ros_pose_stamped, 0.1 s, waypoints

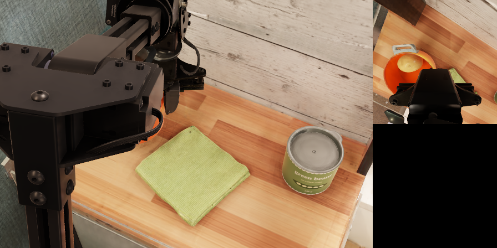R 336 109 60, -1 5 -100, 53 -85 -4, 4. Camera -21 -115 595, 52 28 -81, 47 -88 0
pose: {position: {x: 0.3361, y: 0.1092, z: 0.0599}, orientation: {x: -0.961, y: -0.274, z: -0.003, w: 0.024}}
gripper: {position: 0.0044}

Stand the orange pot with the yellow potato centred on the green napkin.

pose: {position: {x: 0.3336, y: 0.1011, z: 0.0639}, orientation: {x: -0.961, y: -0.274, z: -0.013, w: 0.023}}
gripper: {position: 0.0000}
